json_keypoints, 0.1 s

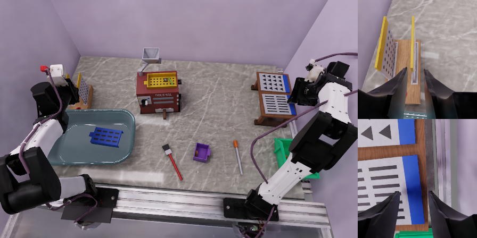R 432 -498 134, 57 2 -82, -8 -99 -8, 39. L 386 432 178, 94 17 -29, 18 -98 -1, 20. Camera -104 -37 849, 49 3 -87, 7 -100 1
{"right": {"points": [363.2, -500.7, 232.2, 434.0, -469.2, 136.0, 429.5, -527.6, 131.4]}, "left": {"points": [272.6, 411.3, 212.7, 389.1, 412.7, 177.7, 381.9, 451.9, 178.0]}}

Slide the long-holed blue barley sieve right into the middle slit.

{"right": {"points": [361.6, -499.1, 219.4, 431.8, -462.9, 124.2, 428.4, -522.5, 118.0]}, "left": {"points": [248.6, 376.8, 236.4, 359.1, 378.6, 185.7, 350.8, 417.7, 184.6]}}
